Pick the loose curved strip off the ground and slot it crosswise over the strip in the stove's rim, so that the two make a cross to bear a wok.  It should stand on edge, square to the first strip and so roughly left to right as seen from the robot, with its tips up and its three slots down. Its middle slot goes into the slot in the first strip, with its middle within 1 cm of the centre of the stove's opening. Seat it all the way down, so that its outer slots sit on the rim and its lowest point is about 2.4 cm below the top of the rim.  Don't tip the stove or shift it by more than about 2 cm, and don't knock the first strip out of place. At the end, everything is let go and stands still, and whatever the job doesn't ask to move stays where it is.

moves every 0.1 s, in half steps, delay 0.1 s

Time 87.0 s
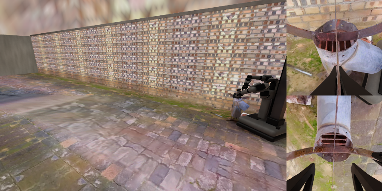C517 R883651777490599511435501424053e973599779 L859669766557549566575502434003e843601658

L496514500
L500500500500500500497
L500500500
hold
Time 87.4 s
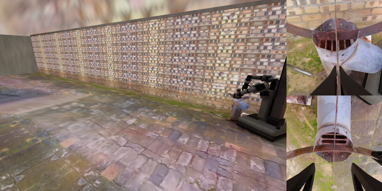C517 R883651777490599511435501424053e973599778 L859670766557549566575501434003e843601659

L500506500
L500506500
L501506498
L500506500498498499497
L500504500
L500506500
L500506500
L500506500
L500508500
L500510500
L500512500
L498510499
L500508500
L499510502
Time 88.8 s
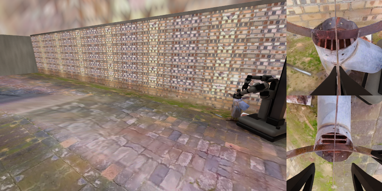C517 R883651778490599511435501424053e973599778 L859671766557549566575501434003e843601659

L500510500
L500512500
L500500500
hold
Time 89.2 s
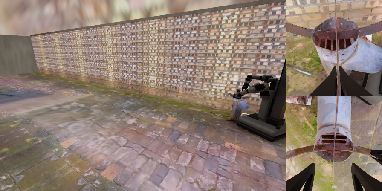C517 R883651778490599511435501424053e973599778 L859671766557549566575502434003e843601659

hold
L501504498
L501504498500500500537
L500504500500500500537
L500504500500500500529
L500502500500500500509
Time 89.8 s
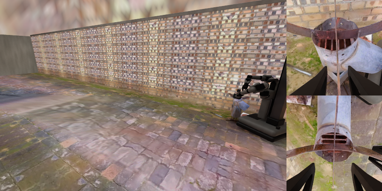C517 R883651778490599511435501424053e973599778 L859671766557549566575501434035e843601659

hold
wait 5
L488492487
L475482471
L465472463
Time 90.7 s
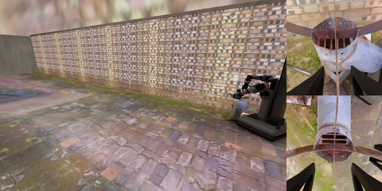C517 R883651778490599511435501424053e973599778 L858670765557549565575501434039e844601658

L462470464
L464468467
L465466467
L468460471
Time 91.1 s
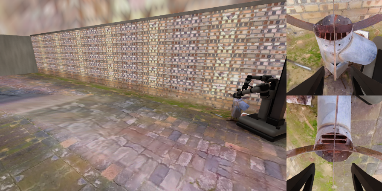C517 R883651778490599511435501424053e973599778 L852665757557550565575500434039e851600651

L470458473
L473452477
L474454477
L476450478
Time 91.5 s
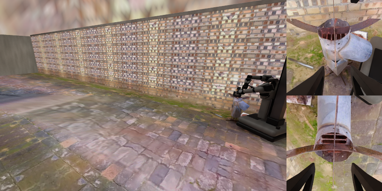C517 R883651778490599511435501424053e973599778 L848657752558549565575501434039e857599645

L476450478
L484470485
L492490493
hold
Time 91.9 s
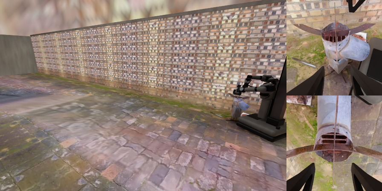C517 R883651778490599511435501424053e973599778 L844650749557549566575502434039e861599642

hold
hold
hold
hold
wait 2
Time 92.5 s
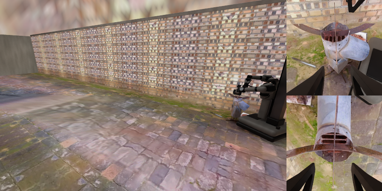C517 R883651778490599511435501424053e973599778 L844649749557549566575502434039e861600642

hold
hold
hold
hold
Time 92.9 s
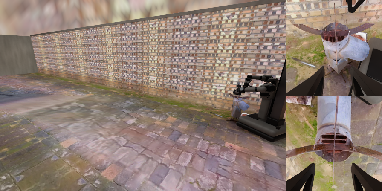C517 R883651778490599511435501424053e973599778 L844649749557549566575502434039e861600642

hold
hold
hold
hold
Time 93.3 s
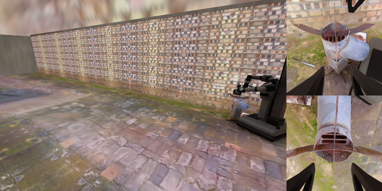C517 R883651778490599511435501424053e973599778 L844649749557549566575502434039e861600642

done
